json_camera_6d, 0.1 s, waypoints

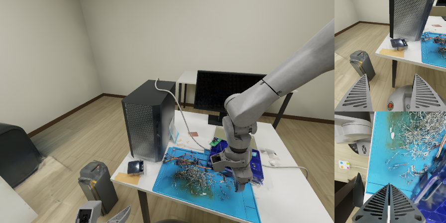R 303 332 575, 24 86 45, 7 -47 88, 1. L -207 369 511, -2 19 98, 100 0 2, 119. Base. Camera 641, 0 -87 -50
{"right": {"position": [0.303, 0.332, 0.575], "rotation": [-0.968, 0.184, 0.170, 0.065, -0.472, 0.879], "gripper": 0.001}, "left": {"position": [-0.207, 0.369, 0.511], "rotation": [-0.002, -0.983, 0.185, 1.000, 0.002, 0.020], "gripper": 0.119}, "base": [0.000, 0.000, 0.000]}

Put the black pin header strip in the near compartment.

{"right": {"position": [0.315, 0.323, 0.582], "rotation": [-0.970, 0.238, 0.039, -0.080, -0.470, 0.879], "gripper": 0.000}, "left": {"position": [-0.207, 0.369, 0.511], "rotation": [-0.002, -0.983, 0.185, 1.000, 0.002, 0.020], "gripper": 0.119}, "base": [-0.001, 0.000, -0.001]}
